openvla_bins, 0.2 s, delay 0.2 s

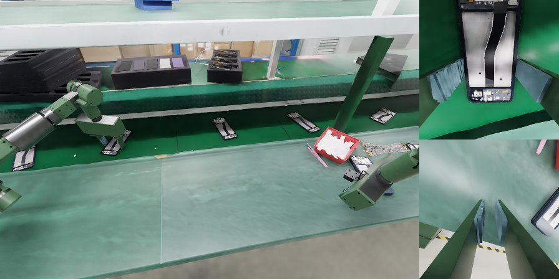R 408 164 594, 2 51 86, 79 -53 30, 15. L -401 18 834, 2 62 78, 99 12 -12, 71. Base. Camera 565, 1 -75 -66

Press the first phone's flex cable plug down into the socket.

114 125 130 116 145 152 0 129 117 116 126 127 128 87 128 128 128
